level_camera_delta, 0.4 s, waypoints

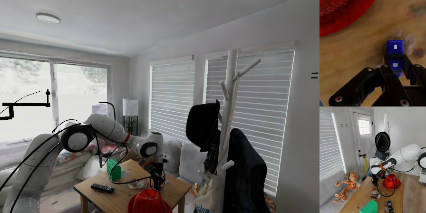R 1 627 931, 0 100 -1, -60 1 80, 25. Camera 647, 0 12 99, 100 -3 0

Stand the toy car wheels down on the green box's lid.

R484465506500500500475
